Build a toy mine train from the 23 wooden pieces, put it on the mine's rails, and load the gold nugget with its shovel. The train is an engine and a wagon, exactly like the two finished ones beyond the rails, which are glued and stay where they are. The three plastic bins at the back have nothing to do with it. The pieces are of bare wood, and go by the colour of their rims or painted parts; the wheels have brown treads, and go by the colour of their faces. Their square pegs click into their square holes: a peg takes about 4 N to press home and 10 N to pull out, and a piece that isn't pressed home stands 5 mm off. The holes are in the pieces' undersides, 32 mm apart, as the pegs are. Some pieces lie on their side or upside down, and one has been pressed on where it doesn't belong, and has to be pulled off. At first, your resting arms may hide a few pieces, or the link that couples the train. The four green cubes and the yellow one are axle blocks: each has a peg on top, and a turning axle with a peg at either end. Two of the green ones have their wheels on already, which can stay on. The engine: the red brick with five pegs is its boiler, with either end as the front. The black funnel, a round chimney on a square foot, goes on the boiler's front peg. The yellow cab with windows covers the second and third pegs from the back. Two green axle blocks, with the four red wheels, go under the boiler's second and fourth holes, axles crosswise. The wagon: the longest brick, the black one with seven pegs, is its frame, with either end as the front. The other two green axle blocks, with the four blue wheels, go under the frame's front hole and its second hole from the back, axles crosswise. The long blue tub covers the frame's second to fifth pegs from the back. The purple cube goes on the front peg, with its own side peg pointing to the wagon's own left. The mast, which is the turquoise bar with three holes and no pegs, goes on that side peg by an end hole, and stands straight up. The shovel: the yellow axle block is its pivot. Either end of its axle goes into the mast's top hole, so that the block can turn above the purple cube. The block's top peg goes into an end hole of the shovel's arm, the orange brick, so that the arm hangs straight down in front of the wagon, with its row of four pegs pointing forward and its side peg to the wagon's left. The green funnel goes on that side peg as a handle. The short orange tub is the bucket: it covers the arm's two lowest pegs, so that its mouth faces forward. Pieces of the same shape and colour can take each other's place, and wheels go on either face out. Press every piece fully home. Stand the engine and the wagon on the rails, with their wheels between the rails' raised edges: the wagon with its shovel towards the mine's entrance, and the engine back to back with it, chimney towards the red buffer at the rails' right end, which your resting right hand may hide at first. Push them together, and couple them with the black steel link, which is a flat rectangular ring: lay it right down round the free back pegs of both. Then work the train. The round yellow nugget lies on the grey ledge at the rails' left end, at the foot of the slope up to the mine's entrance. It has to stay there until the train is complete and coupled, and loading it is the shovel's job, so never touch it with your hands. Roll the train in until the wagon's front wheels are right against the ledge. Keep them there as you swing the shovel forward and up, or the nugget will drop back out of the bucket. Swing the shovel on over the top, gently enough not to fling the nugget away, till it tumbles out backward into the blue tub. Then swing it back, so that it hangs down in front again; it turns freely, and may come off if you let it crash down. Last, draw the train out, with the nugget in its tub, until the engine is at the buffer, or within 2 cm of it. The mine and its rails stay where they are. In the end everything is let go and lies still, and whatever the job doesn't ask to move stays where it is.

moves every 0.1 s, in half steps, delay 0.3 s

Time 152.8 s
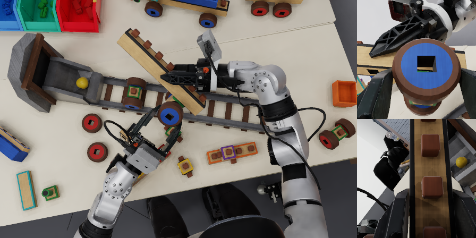C577 R489651311401511509514573567031e554652273 L495652291560485578577535447051e450672215

hold
hold
L504502503
L507504507500500502490
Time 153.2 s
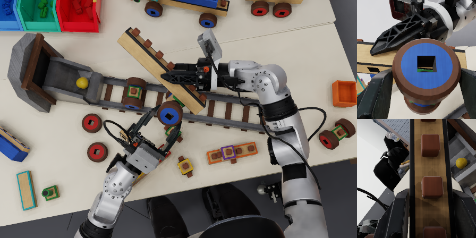C577 R490651311401510509514573567031e554652273 L495652291560485579578534447051e450672215

L507506507
L504510509
L503512509
L503508507
L502504502
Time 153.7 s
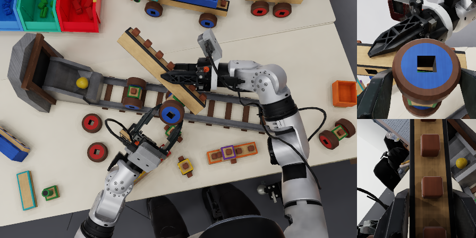C577 R490651312401510509514573567031e554652273 L496652292560485578577535447051e451673216

hold
hold
hold
L504502503
